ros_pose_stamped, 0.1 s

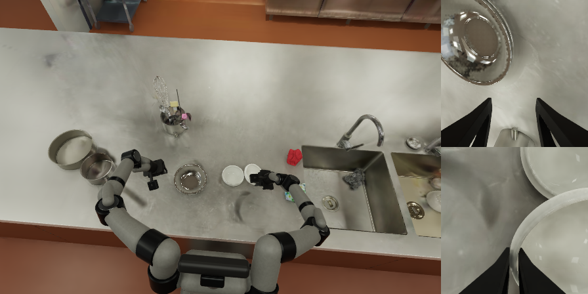R 490 -185 62, 6 52 -85, 97 16 16, 8. L 474 305 166, 20 -32 -93, -15 93 -35, 42. Camera -93 -19 1336, 53 3 -84, 6 -100 1
right_pose: {position: {x: 0.4896, y: -0.1848, z: 0.0624}, orientation: {x: -0.607, y: -0.747, z: -0.228, w: 0.147}}
right_gripper: {position: 0.0080}
left_pose: {position: {x: 0.4740, y: 0.3053, z: 0.1665}, orientation: {x: -0.092, y: 0.977, z: -0.170, w: 0.087}}
left_gripper: {position: 0.0418}

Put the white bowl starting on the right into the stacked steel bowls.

right_pose: {position: {x: 0.4941, y: -0.1901, z: 0.0876}, orientation: {x: -0.611, y: -0.762, z: -0.191, w: 0.099}}
right_gripper: {position: 0.0000}
left_pose: {position: {x: 0.4754, y: 0.3036, z: 0.1674}, orientation: {x: -0.090, y: 0.978, z: -0.169, w: 0.084}}
left_gripper: {position: 0.0423}
